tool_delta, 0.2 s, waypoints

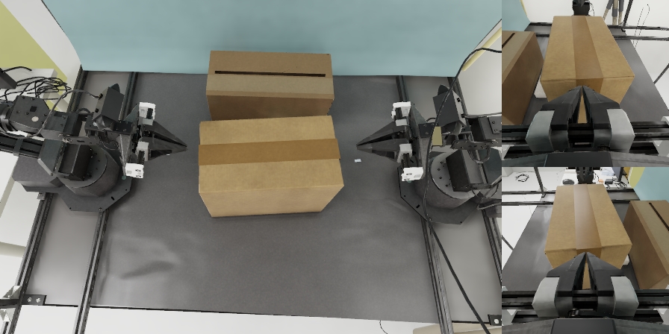R 235 557 273, -95 32 3, 3 -1 100, 0. L -151 573 279, 95 30 -4, -3 -5 -100, 0. Camera 806, 0 93 37, 100 0 0

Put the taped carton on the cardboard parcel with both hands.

R483500503502481498500 L490504502501484500500
